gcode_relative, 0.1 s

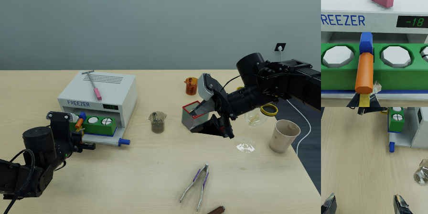R 381 -63 203, 5 83 -56, 100 -7 0, 61. L 450 283 87, 93 -15 -34, -15 -99 1, 8. Camera -34 30 605, 76 0 -65, -1 -100 0

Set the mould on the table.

T1 G91 G1 X0.0 Y0.0 Z0.0 A0.0 B0.0 C0.0 S62.3
T2 G91 G1 X-11.7 Y-22.1 Z-2.7 A-0.2 B0.3 C1.4 S0.0
